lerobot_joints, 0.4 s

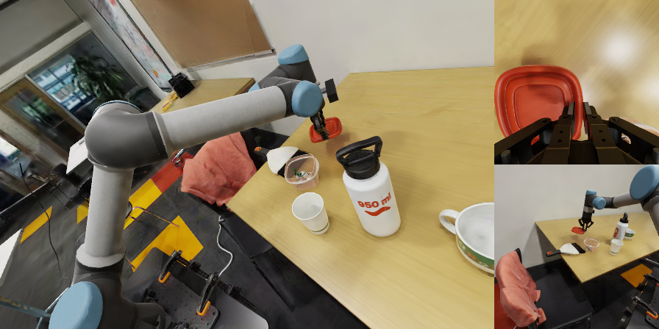R joints -208 -38 62 -113 -90 38, 760 -259 114, -1 0 -100, -91 -40 0, 10. Camera 184 -628 628, 46 69 -56, 48 -73 -50
{"j1.pos": -208.4, "j2.pos": -38.4, "j3.pos": 62.0, "j4.pos": -113.3, "j5.pos": -89.9, "j6.pos": 37.8, "grip.pos": 12}

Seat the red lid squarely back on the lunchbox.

{"j1.pos": -210.9, "j2.pos": -53.0, "j3.pos": 85.5, "j4.pos": -122.2, "j5.pos": -89.9, "j6.pos": 34.8, "grip.pos": 0}
